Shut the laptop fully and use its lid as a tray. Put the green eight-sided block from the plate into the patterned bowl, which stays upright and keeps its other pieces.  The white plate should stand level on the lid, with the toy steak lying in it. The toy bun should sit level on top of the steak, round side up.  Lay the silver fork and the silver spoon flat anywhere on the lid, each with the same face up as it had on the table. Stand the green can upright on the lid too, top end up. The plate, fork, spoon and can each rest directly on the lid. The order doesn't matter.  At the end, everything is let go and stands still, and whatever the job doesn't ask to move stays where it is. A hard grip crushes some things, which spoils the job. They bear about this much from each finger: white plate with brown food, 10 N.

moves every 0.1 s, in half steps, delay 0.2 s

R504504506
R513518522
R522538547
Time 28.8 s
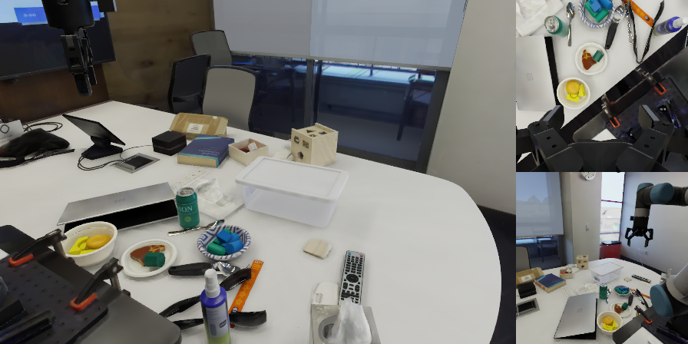C527 R416540414500600500532500405085

R531562574500498500500
R531588596
R527614612499496502500
R514638624
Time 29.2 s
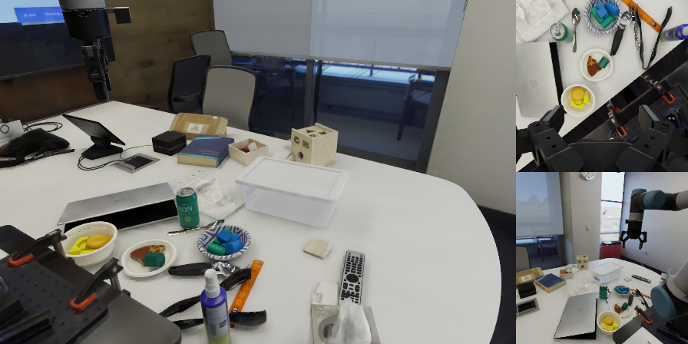C527 R420547424501600501532501405085

R499660629497496501500
R478678629
R458690619497496501500
R437696606499496502500
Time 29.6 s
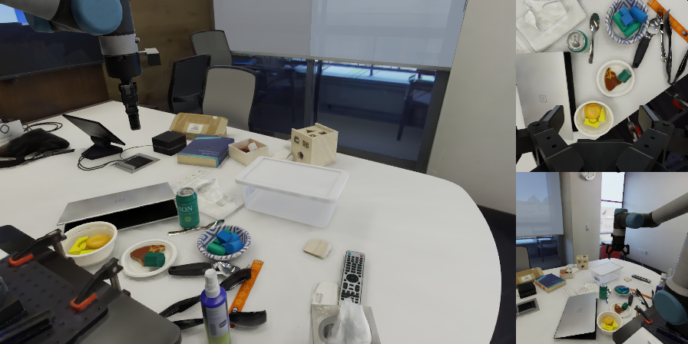C527 R423576450501600500535500406085

R421698587
R410692566499496502500
R407678545
R410656527497496501500
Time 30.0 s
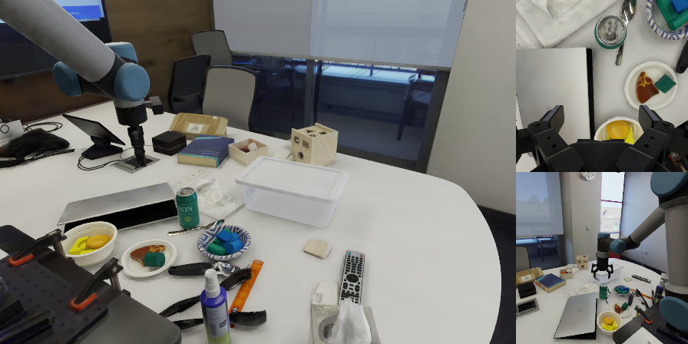C527 R410611468500600501536501407085

R420630512
R437600501
R461564495
R481530495
